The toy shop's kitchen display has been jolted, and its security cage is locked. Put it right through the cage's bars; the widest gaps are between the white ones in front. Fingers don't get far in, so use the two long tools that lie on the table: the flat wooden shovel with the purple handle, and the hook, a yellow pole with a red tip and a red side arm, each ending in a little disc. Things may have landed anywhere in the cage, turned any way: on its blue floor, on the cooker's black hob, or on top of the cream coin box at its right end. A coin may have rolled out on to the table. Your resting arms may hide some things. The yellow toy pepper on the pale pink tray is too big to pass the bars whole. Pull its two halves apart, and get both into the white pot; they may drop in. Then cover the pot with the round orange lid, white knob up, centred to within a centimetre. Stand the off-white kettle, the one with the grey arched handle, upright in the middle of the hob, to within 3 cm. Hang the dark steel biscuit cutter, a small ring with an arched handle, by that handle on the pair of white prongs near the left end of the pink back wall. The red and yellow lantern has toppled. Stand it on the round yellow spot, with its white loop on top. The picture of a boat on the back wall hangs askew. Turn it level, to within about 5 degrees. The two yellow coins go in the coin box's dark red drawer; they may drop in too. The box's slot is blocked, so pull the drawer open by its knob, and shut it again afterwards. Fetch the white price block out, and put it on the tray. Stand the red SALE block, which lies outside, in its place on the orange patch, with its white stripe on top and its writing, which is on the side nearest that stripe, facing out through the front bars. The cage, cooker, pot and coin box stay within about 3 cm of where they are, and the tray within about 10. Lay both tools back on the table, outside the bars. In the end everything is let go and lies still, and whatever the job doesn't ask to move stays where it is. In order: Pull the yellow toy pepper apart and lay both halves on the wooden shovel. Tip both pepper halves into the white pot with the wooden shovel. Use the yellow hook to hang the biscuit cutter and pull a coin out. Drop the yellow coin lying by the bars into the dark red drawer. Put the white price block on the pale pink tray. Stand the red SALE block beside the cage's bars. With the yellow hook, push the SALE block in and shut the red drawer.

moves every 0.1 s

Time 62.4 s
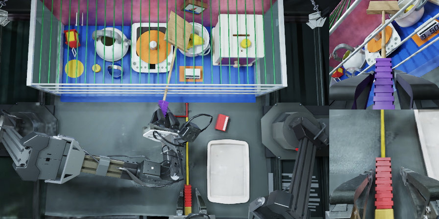C585 R526714198500553585600500501033 L501686271491541591424438520021

R500500500500500500460
R501500500500500500477
R500500500500500500478
R501500500500500500478
L497499491498500492490
L494496483496500483490
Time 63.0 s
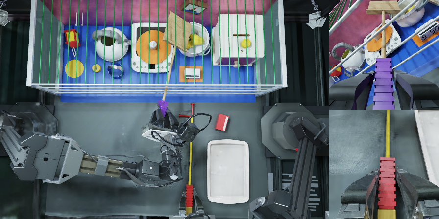C585 R526714198500553585600500501024 L500685270492542590420443520021

L492496476495500479490
L493496469495502478490
L492499468495503478490
L491499470494502478490
L491500471494502478490
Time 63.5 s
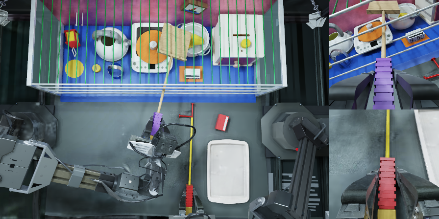C585 R526714198500553585600500501024 L497683260509549587405477523021

L491500471494502478490
L490500465496502484490
L490499460497502488490
L490499461498501492490
L490503461
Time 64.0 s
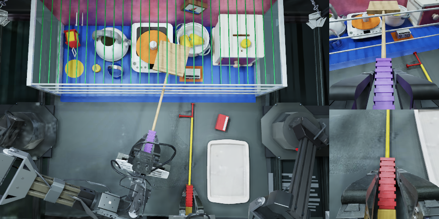C585 R526714198500553585600500501024 L493681246522551583403501525021

L490505460500500501490
L491506456
L491508453
L491509452500500502490
L490508454
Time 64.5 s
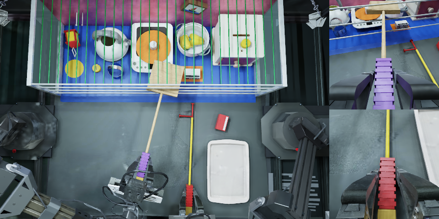C585 R526714198500553585600500500024 L488680228522552583403502524021

L490507454500499502490
L489507455
L490507455
L489507455500499502490
L488508454
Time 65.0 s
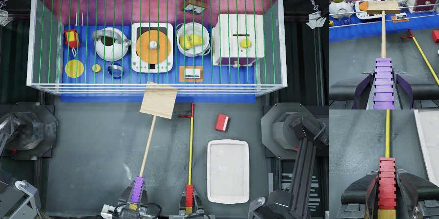C585 R526714198499553585600500501024 L484679211520553583403502522021

L489507456
L486503464496499502490
L483498472492498502490
L484500488489496503490
L485501499488495504490
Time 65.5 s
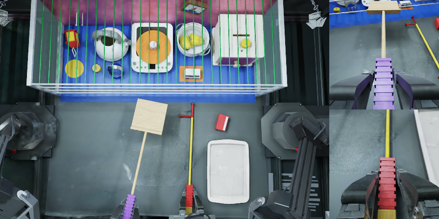C585 R526714198499553585600500501024 L478678200516561578402502519021

L495500517490495503490
L504505532494495502490
L507506530497496501490
L509506531498496501490
L510507532498497502490
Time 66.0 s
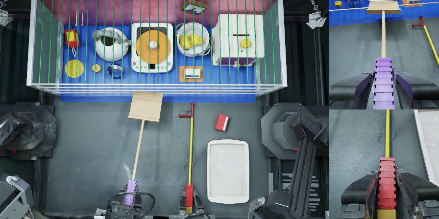C585 R526714198499553585600500501024 L480678211511567573401502513021

L508506527498497501490
L510506532498496501490
L510507532499497502490
L509507528499498502490
L507508527
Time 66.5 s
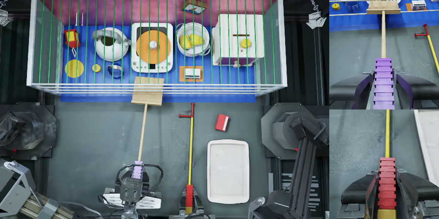C585 R526714198499553585600500501024 L484680224508570571400502509021

L505508522
L504507518500500501490
L502507515
L501507513
L501506512
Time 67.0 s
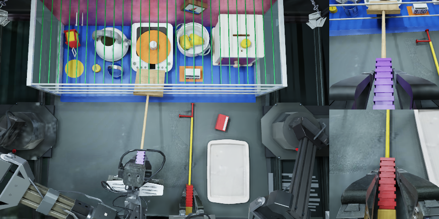C585 R526714198499553585600500501024 L485681232508570571400503508021

L501506510
L501506510
L501505506
L500507503502500502490
L499510500502500503490
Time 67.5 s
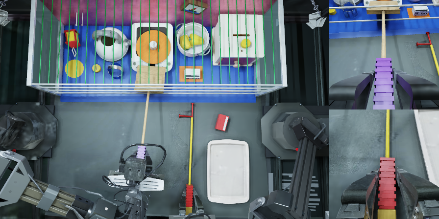C585 R526714198499553585600500501024 L486681234508570571400503508021

L499511499502501503490
L499510499502501503490
L499510499502500503490
L499510498501500503490
L499510498501500503490
L499510498501500503490
L499510498501500503490
L499510498501501503490
L499510498501500503490
L499510498501500503490
L499510498501500503490
L499510498501500503490
L499510498501500503490
L499510498501500503490
L499510498501500503490
L500508498
L500508498
L500507498
L500507498
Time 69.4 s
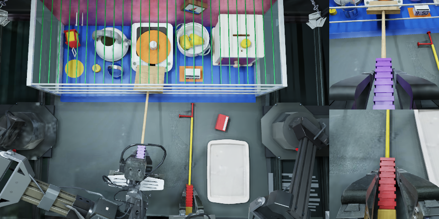C585 R526714198499553585600500501024 L486682234507570571400502508021

L500507498
L500505498
L500504498
L500504498
L500504498
L500504498
L500504498
L501503499
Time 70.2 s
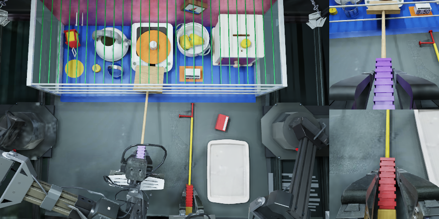C585 R526714198499553585600500501024 L485684234506569572400500508021

L501502499
hold
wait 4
L501499505
L501500511499501499490
L502508516502501500490
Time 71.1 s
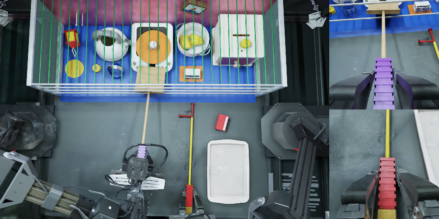C585 R526714198499553585600500501024 L486685235507569572400500509021

L500514520504500501490
L500514522505500500490
L499515522505499500490
L499514522505499500490
L499513523505499500490
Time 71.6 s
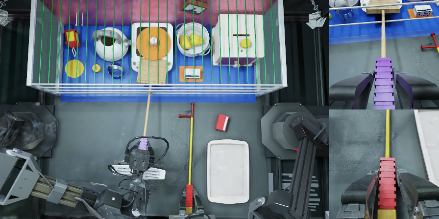C585 R526714198499553585600500501024 L487690242508566575401500510021

L499512525505499500490
L499512526505499501490
L500510535505498501490
L501508542506497501490
L501507551506496501490
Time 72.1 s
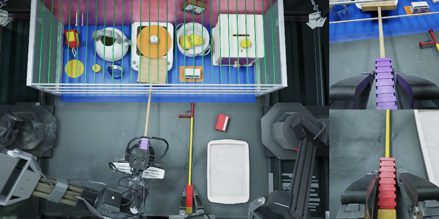C585 R526714198499553585600500501024 L488694241513565575401501516021

L500507559507494501490
L499505565508492501490
L498505571509491502490
L498503574509490503490
L497502575509490504490
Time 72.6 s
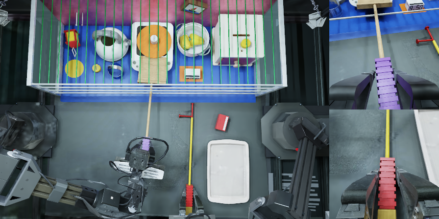C585 R526714198499553585600500501024 L488696241517565574402504519021

L497501574509489504490
L497500574509489503490
L497500575508489503490
L498500574508489504490
L498499575508488503490
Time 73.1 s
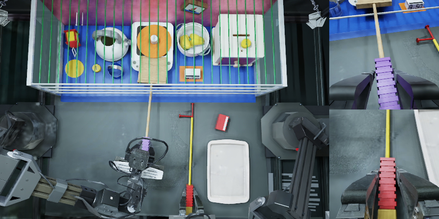C585 R526714198500553585600500501024 L488697241518564575402503520022

L498498575508488503490
L498498575508488503490
L498498574508488504490
L498498575508488504490
L498498575508488503490
L498498575508488503490
L498497575508488503490
L500500500500500500490
hold
L499499501
L499499502
L500499502
hold
L500499502
L499499502
L500499502
L500499502
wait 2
L500500502
hold
L500490500498500500490
L501480497495500499490
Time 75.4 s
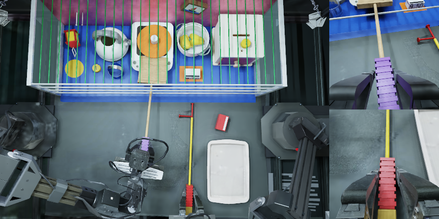C585 R526714198500553585600500501024 L488697241517565574402502520021

L496477493494499499490
L492477492494499498490
L488483493496500498490
L487488493
L486493494
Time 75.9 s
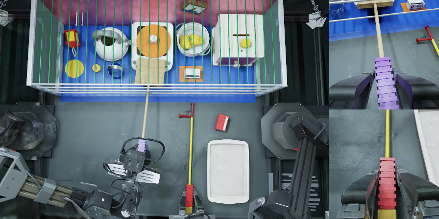C585 R526714198500553585600500501024 L485690238517568571402503520021

L487494495
L488495496
L488495497
L488495496
L491495497
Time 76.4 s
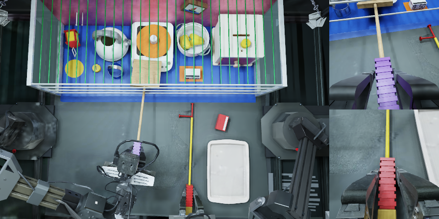C585 R526714198500553585600500501024 L482689237517568571402503520021

L494497498500499499490
L497500500
L497500500
L498500499
L498500499
L498500499
L498500499
L498500499
L498500499
L498500499
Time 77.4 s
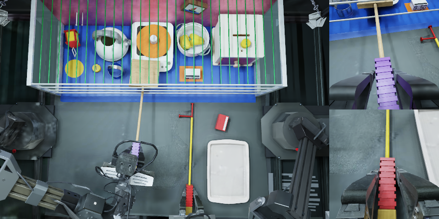C585 R526714198500553585600500501024 L481689237516568571402504519021

L498500499
L498500499
L498500499
L498500500
L498500499
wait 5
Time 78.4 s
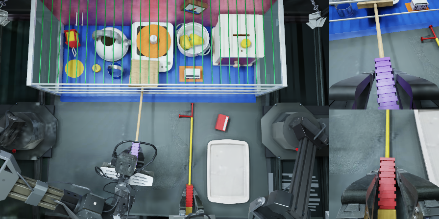C585 R526714198500553585600500501024 L481689237516568571402504519021

hold
hold
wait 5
L495502508501504501490
L489503517502507501490
L487505523503509501490
